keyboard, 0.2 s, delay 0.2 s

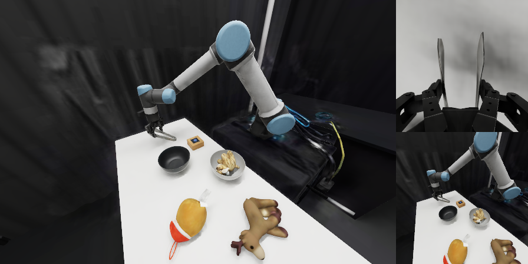R -295 425 640, 0 100 -1, 50 1 87, 54. Camera 524, -3 56 83, 100 6 0

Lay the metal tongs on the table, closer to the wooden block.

> f11 x40
